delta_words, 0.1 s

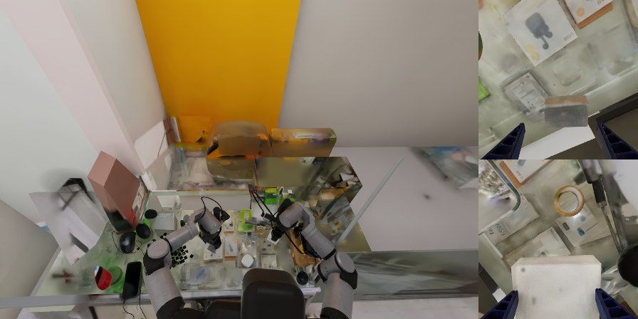R 219 1118 512, -21 97 13, 54 0 84, 68. L -141 1186 473, 0 100 1, 88 1 -48, 67. Camera 1227, 1 71 70, 100 -2 0

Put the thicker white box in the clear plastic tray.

R left 29 near 7 cw 8 close 14 L right 0 close 1
